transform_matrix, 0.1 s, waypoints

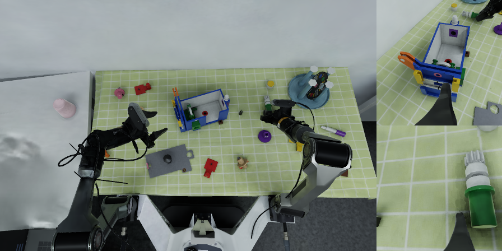R 393 -313 19, 64 13 -76, 2 -99 -15, 43. L 270 144 252, 46 -70 -54, -85 -52 -5, 64. Camera -4 -1 999, 33 5 -94, 0 -100 -6
right matrix: 0.768 0.021 0.641 0.393 -0.083 -0.988 0.132 -0.313 0.636 -0.155 -0.756 0.019; gripper: 0.043
left matrix: 0.250 -0.852 0.460 0.270 -0.485 -0.521 -0.702 0.144 0.838 -0.048 -0.544 0.252; gripper: 0.064

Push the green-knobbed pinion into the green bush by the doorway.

right matrix: 0.761 0.040 0.648 0.399 -0.069 -0.987 0.142 -0.310 0.645 -0.153 -0.748 0.023; gripper: 0.044
left matrix: 0.252 -0.851 0.461 0.269 -0.485 -0.523 -0.701 0.145 0.837 -0.047 -0.545 0.252
